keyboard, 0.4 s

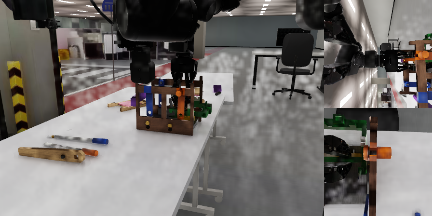R 70 234 891, -4 98 -17, -95 1 31, 12. L 37 -15 767, 42 4 91, -91 -1 42, 37. Camera 318, 0 27 96, 100 0 0

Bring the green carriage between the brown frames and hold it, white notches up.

R> a19 f1 w6 x12
